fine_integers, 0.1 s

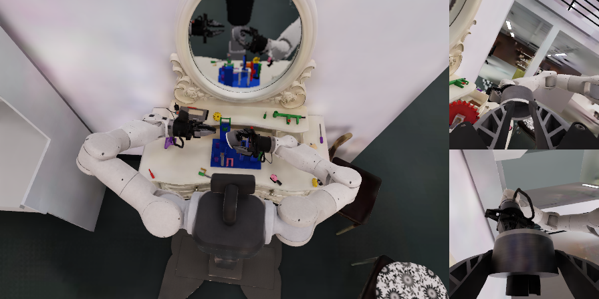R 365 -8 273, -9 94 32, -98 -14 13, 72. L 377 89 308, -4 -100 3, -87 5 48, 19. Camera -199 12 1242, 47 2 -88, 6 -100 1
36547,-824,27253,-9745,10169,15355,7176,37710,8895,30844,13588,-8430,8060,1930

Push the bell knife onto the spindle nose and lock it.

36652,-816,27542,-9723,10114,15346,3072,38144,8070,30442,13151,-7811,8096,1852
